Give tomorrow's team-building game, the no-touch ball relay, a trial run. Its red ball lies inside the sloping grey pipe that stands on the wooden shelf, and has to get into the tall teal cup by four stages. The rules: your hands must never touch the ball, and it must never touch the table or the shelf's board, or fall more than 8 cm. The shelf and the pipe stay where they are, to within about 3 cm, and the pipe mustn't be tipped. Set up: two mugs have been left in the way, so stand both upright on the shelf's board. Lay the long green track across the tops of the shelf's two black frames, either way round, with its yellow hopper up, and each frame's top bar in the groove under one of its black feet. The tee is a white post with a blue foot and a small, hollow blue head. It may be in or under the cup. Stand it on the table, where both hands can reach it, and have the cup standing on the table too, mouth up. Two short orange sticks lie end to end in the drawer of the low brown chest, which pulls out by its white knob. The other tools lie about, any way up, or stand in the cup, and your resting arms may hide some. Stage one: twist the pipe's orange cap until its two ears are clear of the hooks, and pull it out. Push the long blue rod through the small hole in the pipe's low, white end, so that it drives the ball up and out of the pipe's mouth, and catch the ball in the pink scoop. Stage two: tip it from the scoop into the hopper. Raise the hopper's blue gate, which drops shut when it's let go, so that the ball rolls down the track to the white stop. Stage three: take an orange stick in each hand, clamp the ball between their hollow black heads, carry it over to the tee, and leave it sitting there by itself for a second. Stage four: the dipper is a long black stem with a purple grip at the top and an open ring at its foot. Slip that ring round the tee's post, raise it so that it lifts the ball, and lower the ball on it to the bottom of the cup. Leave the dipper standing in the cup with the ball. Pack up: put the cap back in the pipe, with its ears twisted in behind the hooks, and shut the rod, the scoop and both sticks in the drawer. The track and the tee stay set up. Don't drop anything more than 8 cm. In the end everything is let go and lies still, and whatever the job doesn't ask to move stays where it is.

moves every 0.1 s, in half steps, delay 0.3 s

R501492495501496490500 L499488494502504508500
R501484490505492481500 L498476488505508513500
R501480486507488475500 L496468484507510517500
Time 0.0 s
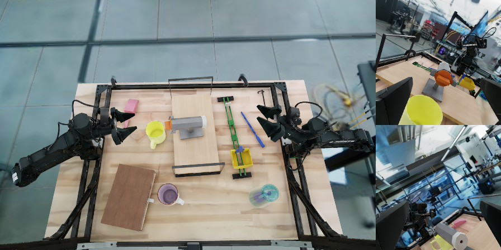C566 R561690344417467545525550583081 L442707348596502528526456414081

R501480486507488475500 L496468484507510517500
R500478484507488473500 L495464482508510518500
R500478484508486470500 L495462482508510518500
R502474483508486470500 L494462481507512521500
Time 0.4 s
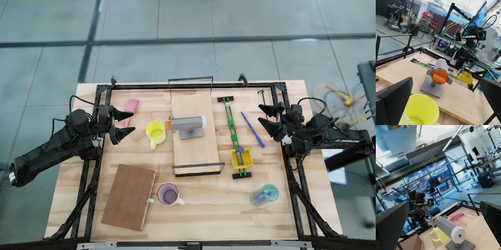C566 R561686343411477539527544586081 L441702346597510524526461411081

R502476483507484468500 L495460480508512523500
R501476481508484466500 L494458478509514525500
R502474480509484463500 L494456478509514525500
R503472477510482462500 L493454479509514525500
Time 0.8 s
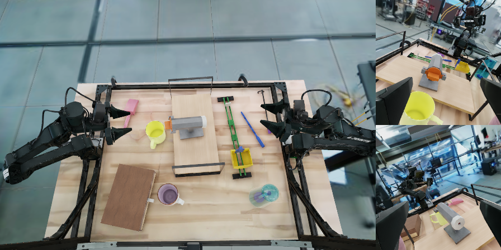C566 R562682339405494530526533590081 L440695342596522517524469408081

R502472480510482465500 L493454476509514525500
R501472478510482465500 L493456479509512525500
R502472480510484465500 L493456479509514525500
R503472482508486466500 L494456481508512523500
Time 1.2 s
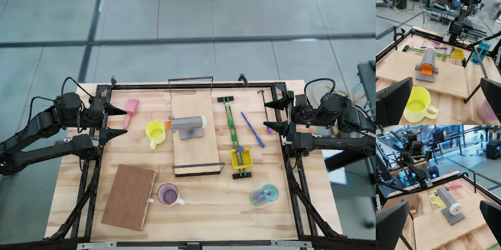C566 R563676336403517519523521595081 L439686337592538509519479404081

R503476482508486466500 L493458479510514522500
R503476482507484468500 L494462481510512522500
R503478485508486470500 L493462483507510521500
R504478486507488473500 L495464482506510519500
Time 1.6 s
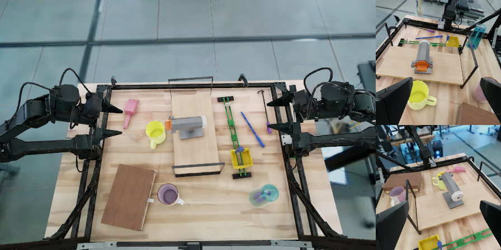C566 R564670332409539510516511598081 L438677333585552504512487402081

R503480485506488474500 L494466485505510518500
R504480486507488475500 L494468485507510517500
R505480488507488475500 L494468485507510517500
R505488493504494486500 L497482490505506509500
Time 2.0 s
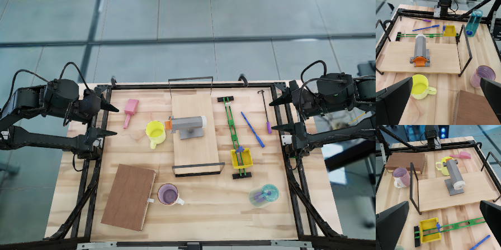C566 R565665329418557505508503600081 L437669330577564501506494400081

R501496497 L499494498
hold
hold
hold
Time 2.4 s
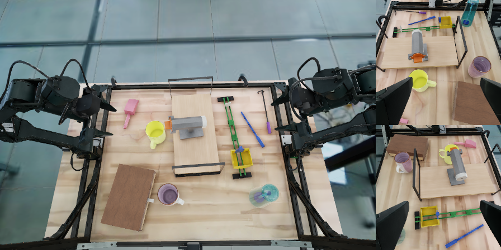C566 R566662327426567502502499600081 L436665327571571499501498400081

L508504498499500503500
L532518491496500509500
L562536479493502516500
L589560463490502522500
L604584445491502528500
L606606428493500532500
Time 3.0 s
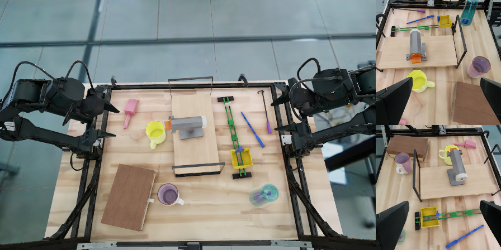C566 R565662327426567502502499600081 L440667326568573498501496400081

L599628411498500536500
L580636402501500534500
L560644399502500531500
L539640406504498528500
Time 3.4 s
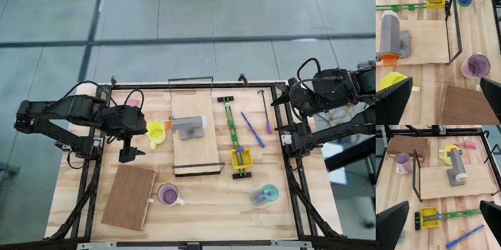C566 R565662327426567502502499600081 L461687314550586493502491400081

L522624421508498523500
L507596440507500517500
L501558465505500509500
L499524487
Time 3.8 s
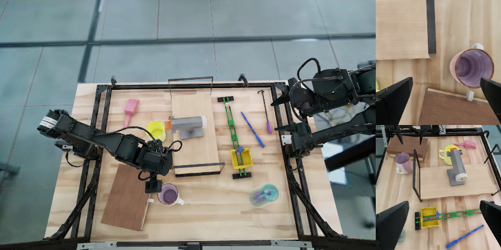C566 R565662327426567502502499600081 L472715295530595496504495400081

L501504497
hold
hold
hold
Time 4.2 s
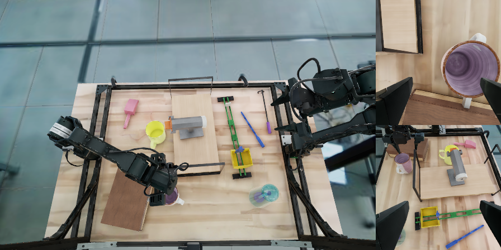C566 R565662327426567502502499600081 L472726289525597499504498400081

hold
L503510498500500500461
L505518497500500500461
L508526498500500500464
L509528500500500500483
L509528500500498500493
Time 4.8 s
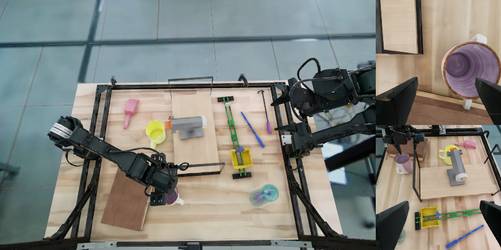C566 R565662327426567502502499600081 L473727289525597499504498400059

L507528500
L507526500
L508526502
L507522500
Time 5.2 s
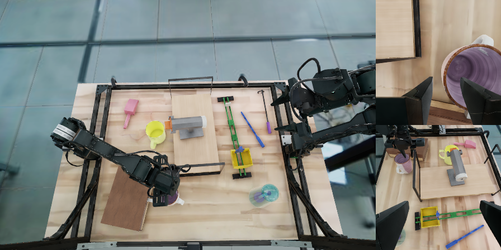C566 R565662327426567502502499600081 L474732288525597499504498400033

L504520500
L503512501500502500468
L500504500500502500468
L500500500500500500481
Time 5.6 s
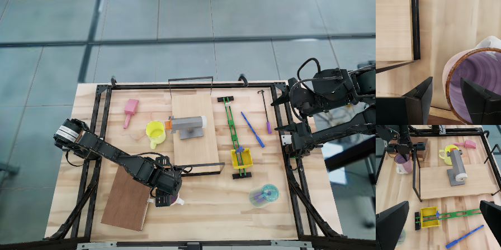C566 R565662327426567502502499600081 L475737289525597500505498400033

L500502500500498500493
L500500500500500500493
L498500501500500500493
L498480501
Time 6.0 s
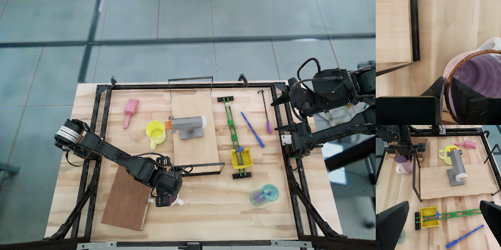C566 R565662327426567502502499600081 L476738289525597500504499400008

L498462504
L493434516500498500493
L485416530499494498493
L475404542499492498493
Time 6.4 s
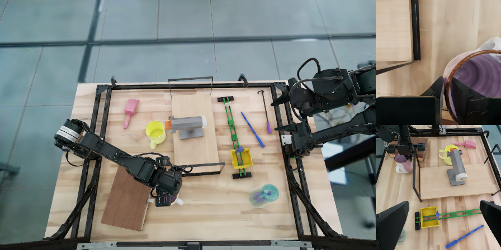C566 R565662327426567502502499600081 L475736289524597500505499400008

L466402545499492498493
L458404547500494500493
L452408548500494500493
L453422543499494498493
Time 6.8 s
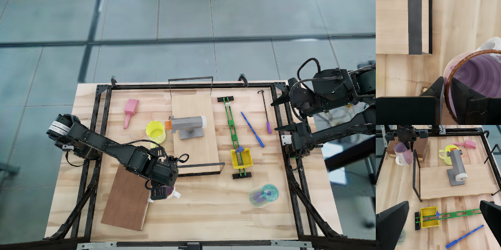C566 R565662327426567502502499600081 L472720295524597501509499400008

L456434536499494498493
L476464518
L492486507
hold
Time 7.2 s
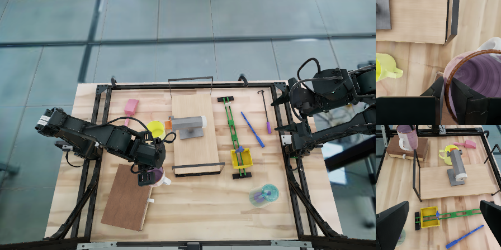C566 R565662327426567502502499600081 L462701305524597502514499401008

hold
hold
hold
L504500532501488502493
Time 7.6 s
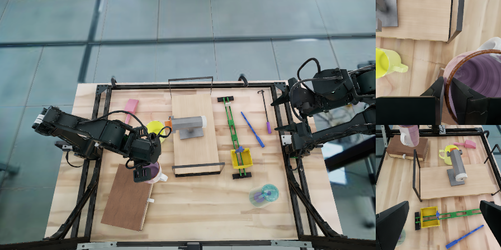C566 R565662327426567502502499600081 L461699305525597502514499401008

L508504595504462502493
L504504613505456501493
L501502566504474500493
L499500514
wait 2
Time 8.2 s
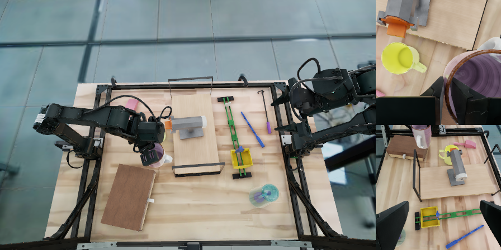C566 R565662327426567502502499600081 L462700321522597510534502406008

hold
hold
hold
hold
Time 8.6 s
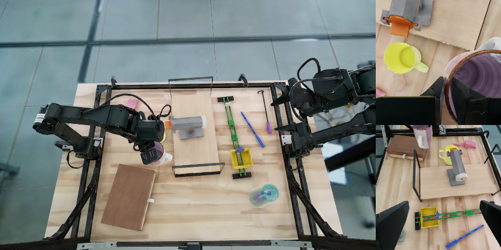C566 R565662327426567502502499600081 L462700321522597510535501406008

L521518504
L564564516
L593606530
L576596528
L533546513
L508508502
hold
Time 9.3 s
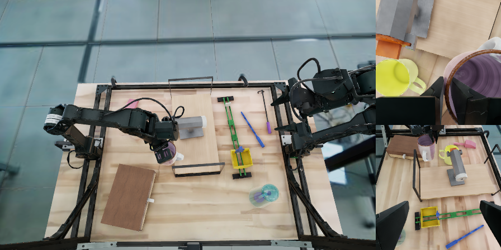C566 R565662327426567502502499600081 L474714326522597510535502406008

hold
hold
L521502500500498500493
L559512499500492500493
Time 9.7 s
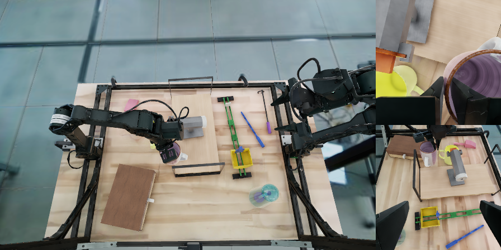C566 R565662327426567502502499600081 L476718326522597510535502406008

L588522501502486499493
L576524500502488499493
L535514501
L507504500
hold
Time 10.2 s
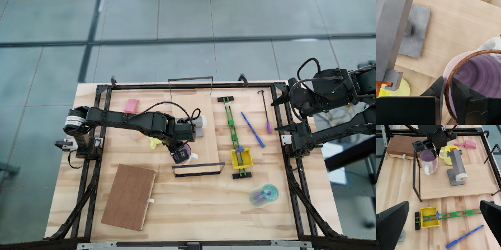C566 R565662327426567502502499600081 L488721326522597511541502409008

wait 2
L500502500500500504493
L500508500500500507493
L502512499500500507493
L502514499
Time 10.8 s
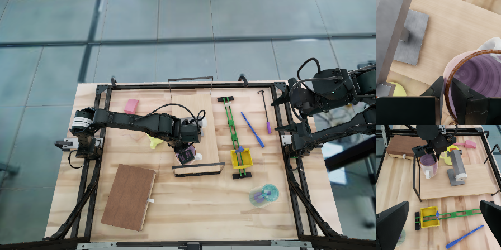C566 R565662327426567502502499600081 L491722326521597512542502409008

L502514499
L500512500
L500508500501500502518
L500502500501500502518
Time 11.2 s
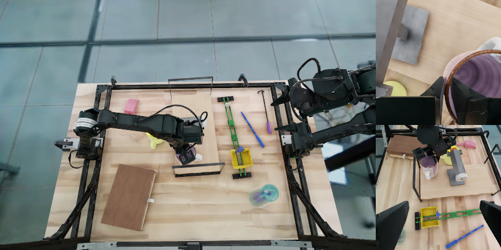C566 R565662327426567502502499600081 L491724326518598512542504409008

L503500501500500500514
hold
hold
hold
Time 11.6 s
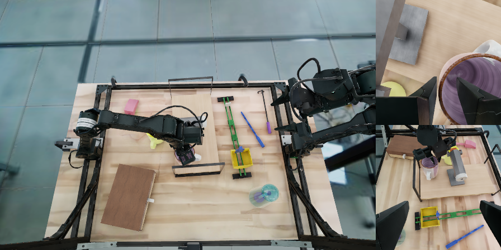C566 R565662327426567502502499600081 L491725326518598512542504409024

hold
L495484499
L492466493
L490454494500500500508
L489448493500500500508
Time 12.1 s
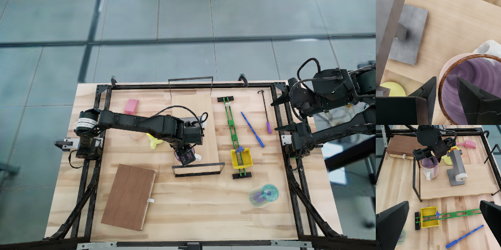C566 R565662327426567502502499600081 L491725326518598512542504409024

L492468498500500500505
L497488499
hold
hold
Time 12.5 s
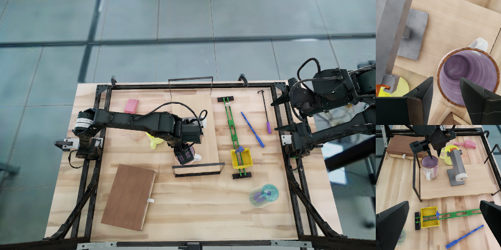C566 R565662327426567502502499600081 L489715325518598512541504409032

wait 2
L499500503
L494500506
L485502511500500496500
L479502516500502493500
L474504519501502490500
L467506523500504488500
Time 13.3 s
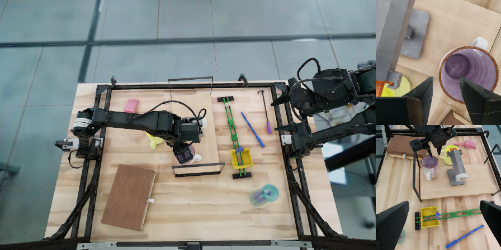C566 R565662327426567502502499600081 L488716325518598512541504409032

L461510525500504488500
L455514526502504487500
L450520526502504487500
L447524524503504485500
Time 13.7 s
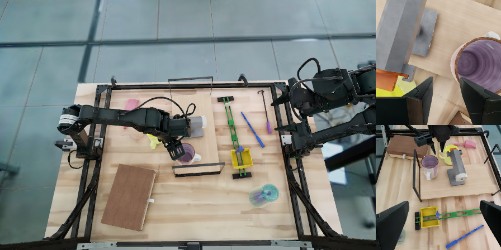C566 R565662327426567502502499600081 L482716330525596512540501408032

L447528524503504485500
L446530519504504486500
L448532518503504489500
L453532515505504488500
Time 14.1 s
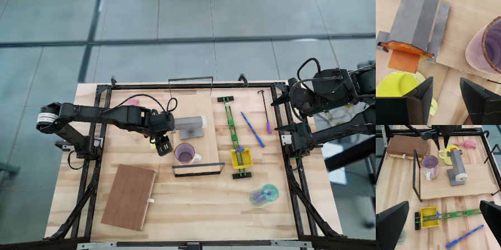C566 R565662327426567502502499600081 L472720335535593513537499407032

L460530511503502489500
L466528508503502494500
L473522506501502495500
L484514504
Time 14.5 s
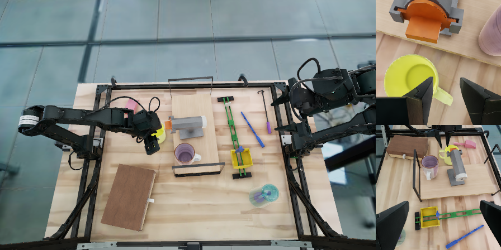C566 R565662327426567502502499600081 L462726338543589514535498406032

L494506501
hold
hold
hold
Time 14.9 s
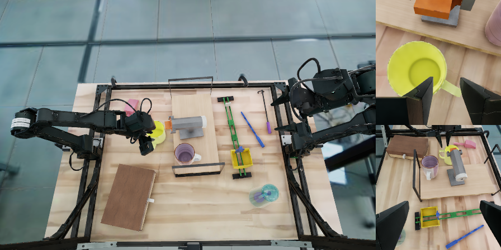C566 R565662327426567502502499600081 L457729339546587514534498406032

hold
L505508501
L511516503
L514520504
L514522504
L512524505502500499500
L514524504
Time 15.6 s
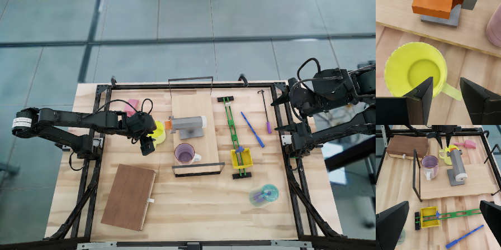C566 R565662327426567502502499600081 L458731339547587515534498406032

L514524504
L515522505
L512520505
L509516504
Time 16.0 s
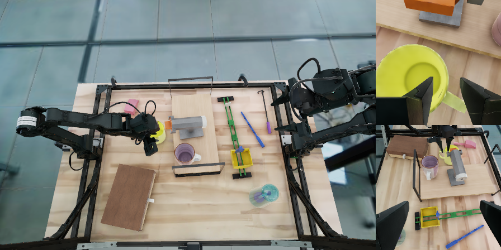C566 R565662327426567502502499600081 L461736340547587515534498406032

L503510501500500500468
L500504500500500500468
L500502500500500500481
L500500500500500500494
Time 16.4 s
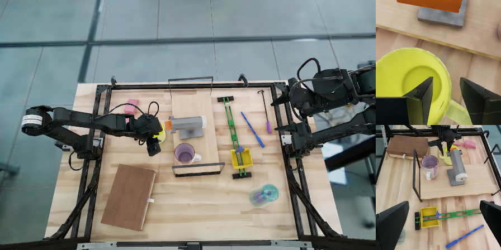C566 R565662327426567502502499600081 L463739341547587515534498406026

L500502500500500500494
L500502500501500502494
L498484501
L498464501
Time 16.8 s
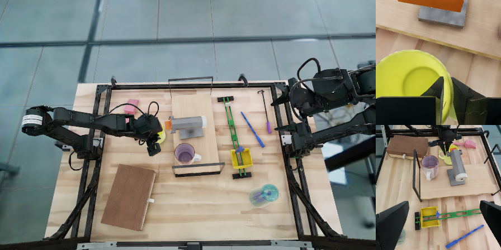C566 R565662327426567502502499600081 L463739341548587515534498406008

L495444515498494501494
L491432528499490498494
L482426538500486500494
L478426538500486500494
L476432534500486500494
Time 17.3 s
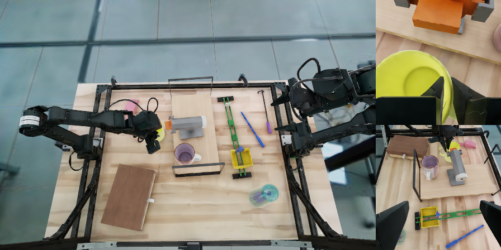C566 R565662327426567502502499600081 L463732343546587516536498407007

L473438529500486500494
L484464516500492500494
L494488506
hold
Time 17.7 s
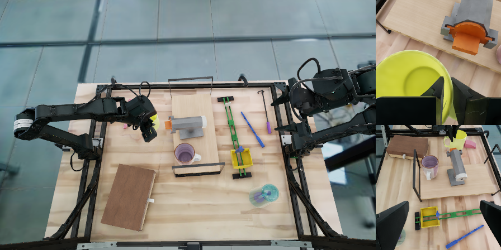C566 R565662327426567502502499600081 L458716351544587521546498411007

hold
hold
hold
L514484508
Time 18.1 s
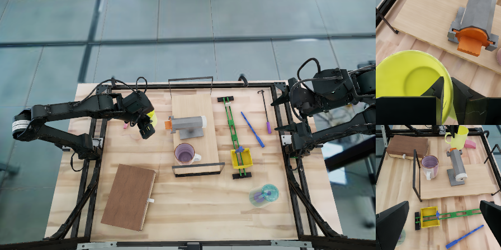C566 R565662327426567502502499600081 L457715351544587522547498412007

L527468515500498500494
L545448530500494500494
L554438538498492501494
L558434545500490500494
L559436547500490500494
L553448544500492500494
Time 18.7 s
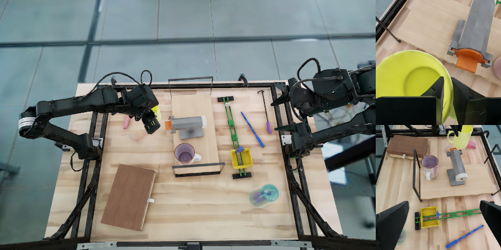C566 R565662327426567502502499600081 L464707355543587523549498413007

L545456539500492500494
L525478523
L508494509
hold
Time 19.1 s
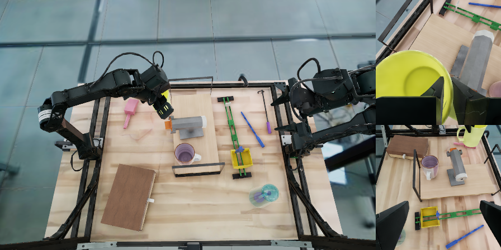C566 R565662327426567502502499600081 L475696364542587525555498416007

hold
L511512507500498500494
L541538527498488501494
L572572549498474501494
L588602565501466502494
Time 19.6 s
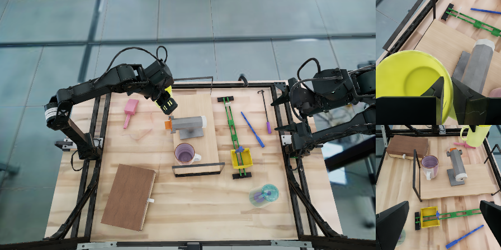C566 R565662327426567502502499600081 L478694367541587526556498417007

L585614564502464499494
L567604554502470499494
L543570535500480500494
L518528515500492500494
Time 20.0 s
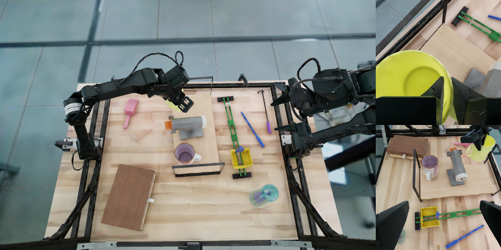C566 R565662327426567502502499600081 L491711376535588533570499428007

L505504504
hold
hold
hold
